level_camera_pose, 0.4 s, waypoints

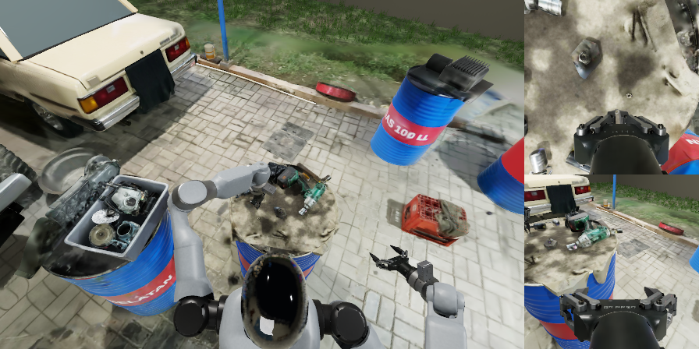R 521 1015 388, -24 57 78, 95 -3 31, 102. L -10 1123 650, 0 100 0, -54 0 -84, 9. Camera 1173, 1 79 62, 100 -1 0
R630754347476557578595497531102 L498781412500600500446500416009

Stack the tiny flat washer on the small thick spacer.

L514778412501600501446501416005
